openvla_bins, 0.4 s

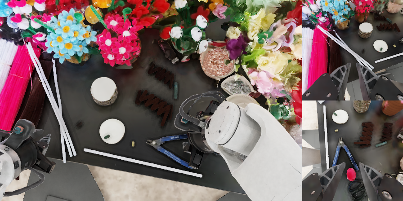R 91 84 1026, -30 11 95, 35 -91 22, 38. L -241 80 999, 28 -24 93, 86 49 -13, 15. Camera 1059, 0 -26 -97

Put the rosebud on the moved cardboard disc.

147 133 126 131 137 194 121 128 128 128 128 128 128 45
